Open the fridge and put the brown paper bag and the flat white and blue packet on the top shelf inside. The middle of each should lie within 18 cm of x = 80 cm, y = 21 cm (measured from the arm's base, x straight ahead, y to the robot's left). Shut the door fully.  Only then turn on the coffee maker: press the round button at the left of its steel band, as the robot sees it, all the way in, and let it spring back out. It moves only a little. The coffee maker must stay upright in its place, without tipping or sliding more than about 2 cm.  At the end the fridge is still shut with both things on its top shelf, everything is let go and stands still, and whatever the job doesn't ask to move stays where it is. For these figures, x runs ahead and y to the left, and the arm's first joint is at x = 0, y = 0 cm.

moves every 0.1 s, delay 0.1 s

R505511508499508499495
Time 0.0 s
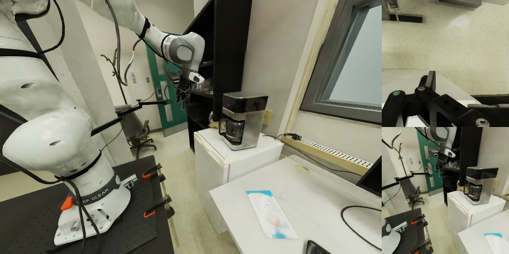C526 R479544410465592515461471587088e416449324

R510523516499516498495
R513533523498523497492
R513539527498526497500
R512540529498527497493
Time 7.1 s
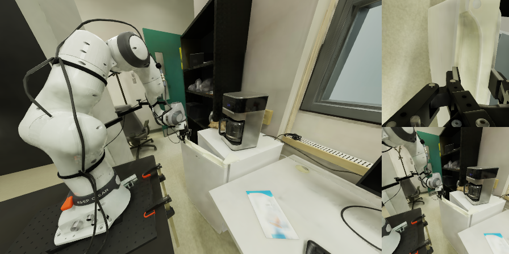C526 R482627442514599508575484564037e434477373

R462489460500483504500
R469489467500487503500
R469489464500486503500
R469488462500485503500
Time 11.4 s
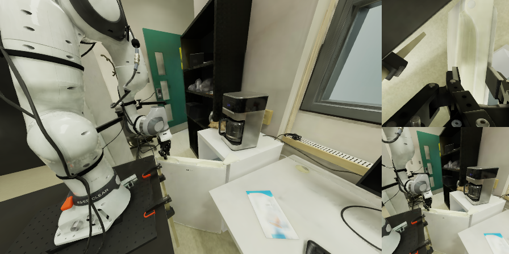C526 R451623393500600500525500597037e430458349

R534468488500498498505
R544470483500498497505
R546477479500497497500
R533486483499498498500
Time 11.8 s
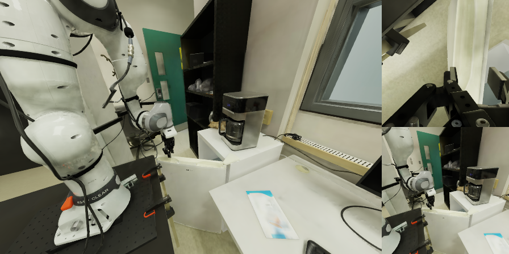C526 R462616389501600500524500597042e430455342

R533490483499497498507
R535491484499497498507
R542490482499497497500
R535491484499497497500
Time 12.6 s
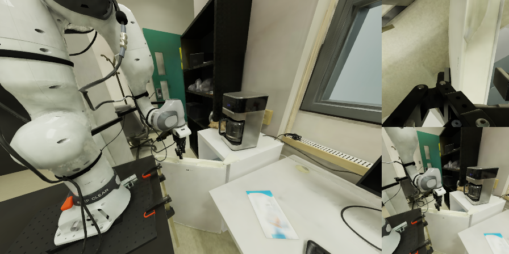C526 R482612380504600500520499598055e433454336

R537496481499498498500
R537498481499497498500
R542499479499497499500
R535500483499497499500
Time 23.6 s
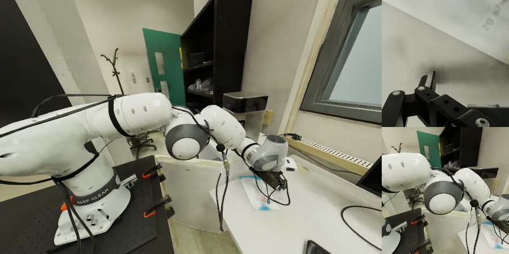C526 R606655357521597509458500591088e489539329

R447500493496478507500
R437501490495478508500
R431501488495479509500
R428501484495480508500
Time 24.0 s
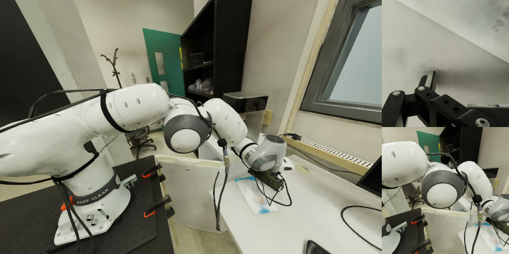C526 R597655355515599509444501583088e490531327

R427501482496481508500
R427501479496482507500
R427501477496483507500
R500500500500500500500
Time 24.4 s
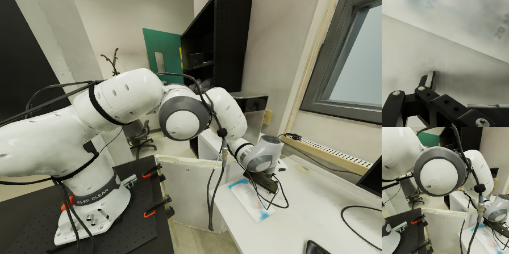C526 R587655351509599506436501576088e490521325

R500500500
hold
hold
R501500502
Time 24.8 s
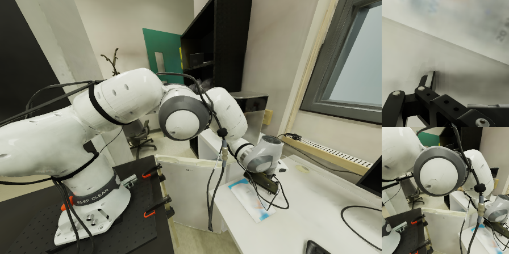C526 R587655351508599506436501577088e490521324

R500500502
R500500502
R499499502
R497498501501499500500
R486498497500497501500
R474498492499495502500
R463498487498492503500
R453498481498490504500
R447498476497489504500
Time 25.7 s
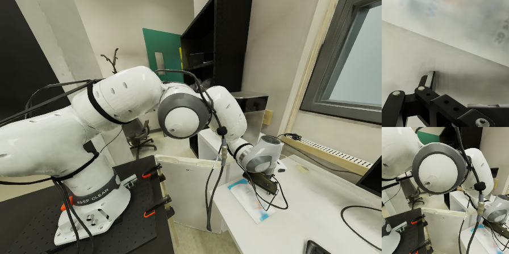C526 R583655350507600505434500575088e489518324

R444498472497488504500
R443498469497488504500
R443498468497488503500
R445498466497488503500
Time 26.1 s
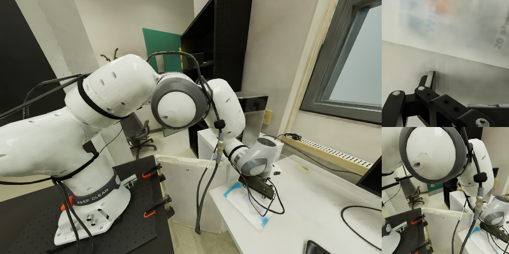C526 R574655344504600504429500570088e489512322

R445498465497487503500
R500500500500500500500
R500500500
R503500502
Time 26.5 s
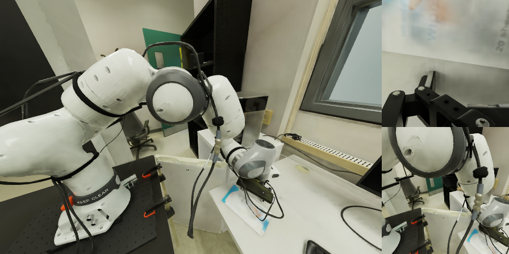C526 R571655341503600503427500569088e488509321

R501500502
R500500502
R499500502
R499500502
R497498501
R494497499
R490497495500498500500
R486497493500497501500
R482497490500496501500
R477497487500494501500
R474497484500493501500
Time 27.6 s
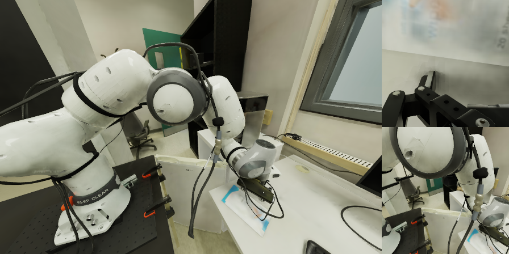C526 R571655341503600503428500569088e488509321

R472497482499493501500
R472497481499493501500
R471497480499493501500
R471497480499492501500
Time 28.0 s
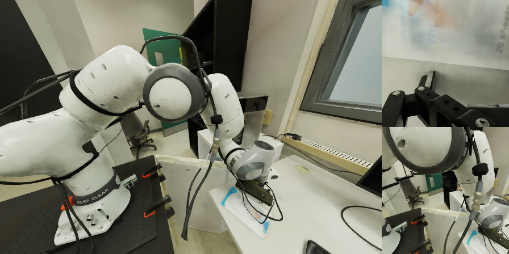C526 R567655339502600503425500566088e487507319

R471497480499492501500
R472497480499492501500
R472497480499493501500
R473497480500493501500
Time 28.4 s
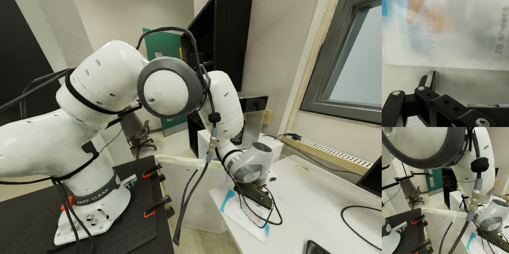C526 R563655335501600502423500563088e487505318

R500500500500500500500
R500500500
R505500505
R504500504
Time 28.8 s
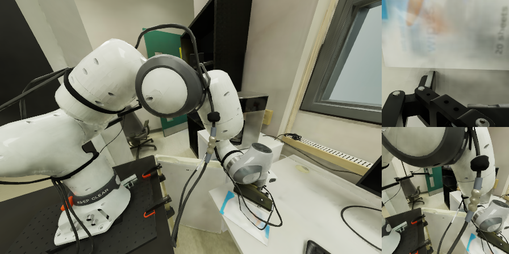C526 R563655335501600502422500563088e487505318

R503500503
R501500502
hold
hold
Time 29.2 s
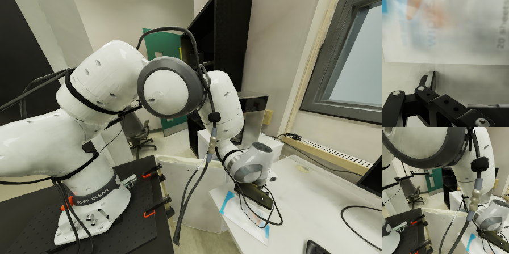C526 R564655336501600502422500563088e487505318

hold
R499498500
R499496500
R499496500
R499496500
R499496500
R499496500
R499496500
R499496500
R499496500
R499496500
R499496500
R499497500
R498498500
R497499500
R497500500
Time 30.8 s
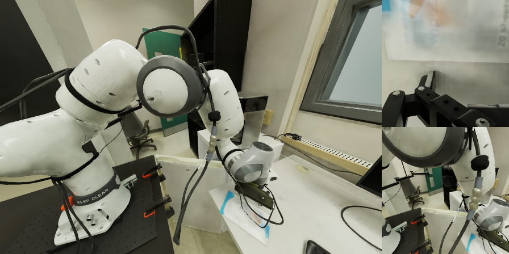C526 R564654336502600502422500563088e487505318

R497500500
R498500500
hold
hold
hold
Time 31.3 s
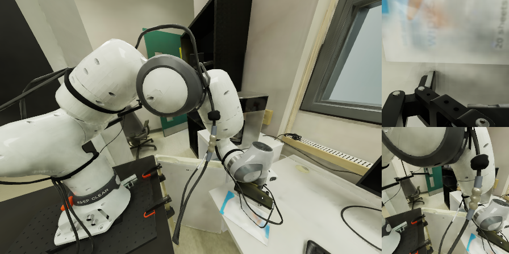C526 R563654336501600502422500563088e487504318

hold
R498500499
R496501497
R493501494500499500500
R493500492500498500500
R493500490500497500500
R493499488500496499500
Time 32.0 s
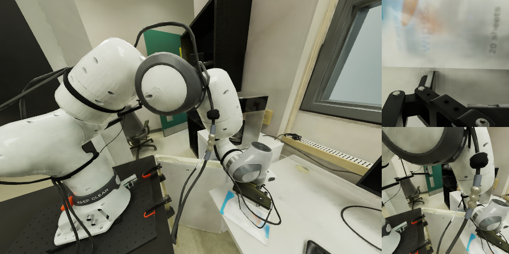C526 R561654335500600502422499563088e486503318

R493499487500495499500
R493499487500495499500
R494499487500495498500
R494500487500495498500
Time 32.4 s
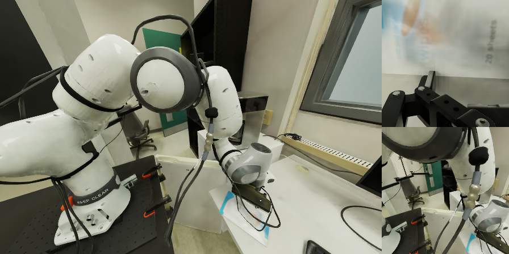C526 R558654333498600501421498561088e486502317

R494500487499495498500
R494501487499495498500
R494501487499494498500
R494501487500494498500
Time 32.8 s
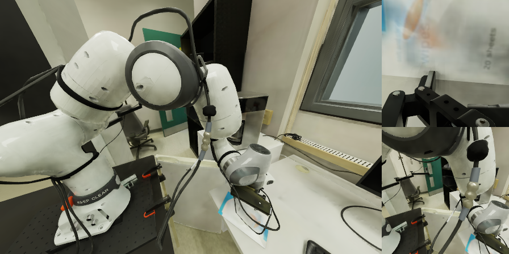C526 R556654331498600501420498560088e485500316

R494501486500494498500
R495501485500494498500
R495502485500494498500
R495502486500494498500
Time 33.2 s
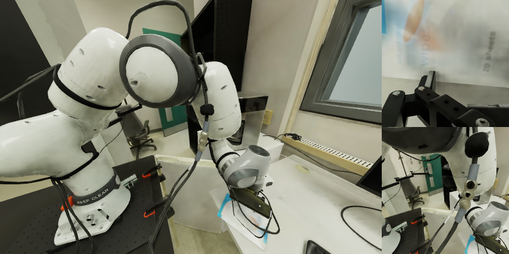C526 R553653328498600501418498557088e485499315

R495502486500494498500
R494502486500494498500
R494502486500494498500
R494503486500495498500
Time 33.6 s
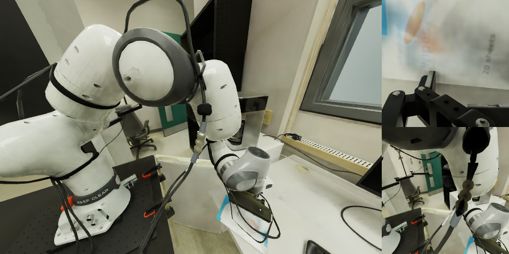C526 R552653325498600501417498555088e484498313

R495503487500495498500
R496503487500495498500
R497503489499495498500
R497503488499495498500
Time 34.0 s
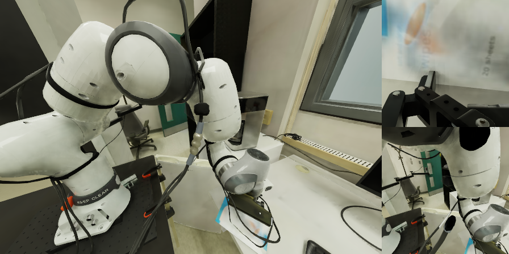C526 R550653323498600501416498554088e484497312

R497504488499495498500
R497504489500495498500
R499504490500495498500
R500504492500496498500
